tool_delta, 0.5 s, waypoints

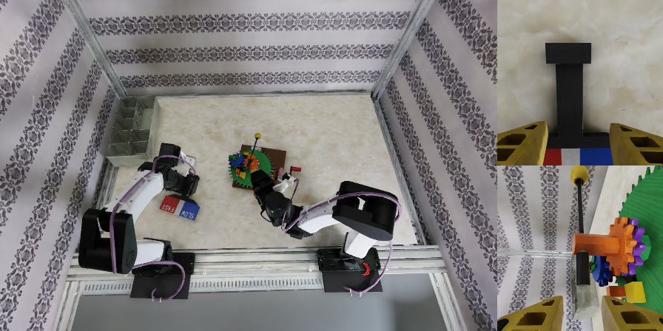R 14 814 437, -41 12 91, 15 99 -7, 25. L -232 889 432, 14 94 30, 94 -3 -33, 41. Camera 957, -1 87 50, 100 1 0

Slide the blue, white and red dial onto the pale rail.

R500500500500500500499 L493491506505498500501
